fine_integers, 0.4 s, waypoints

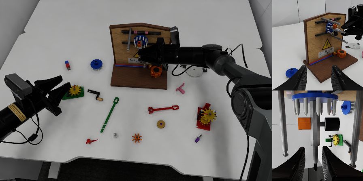R 458 -20 186, 13 96 -24, 0 -24 -97, 21. L 297 204 219, 83 -54 -17, -55 -84 0, 31. Camera 16 -43 702, 50 5 -87, 10 -99 0
45763,-2044,18581,-18137,875,-1212,2085,29653,20396,21867,20716,-6136,17373,3087

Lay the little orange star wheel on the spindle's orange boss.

44702,-7053,17470,-19409,1271,-1255,2168,29661,20400,21876,20613,-6179,17326,3182
